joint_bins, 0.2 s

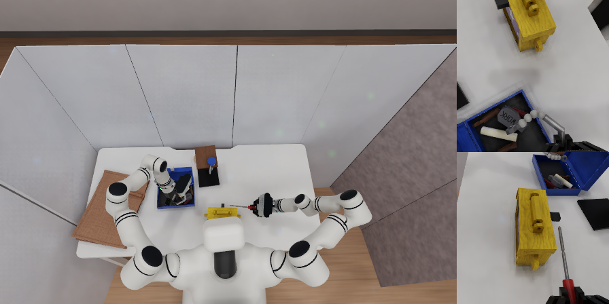R joints 49 61 2 97 -15 4 -117, 302 -142 99, 24 53 -81, 97 -12 21, 14. L joints -64 -75 -26 -59 75 -69 86, 336 236 104, -14 -8 -99, -91 39 10, 8. Camera -106 12 1395, 49 -3 -87, -3 -100 2

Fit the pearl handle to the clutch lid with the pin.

101 118 142 139 111 131 107 0 117 126 128 119 125 120 112 0
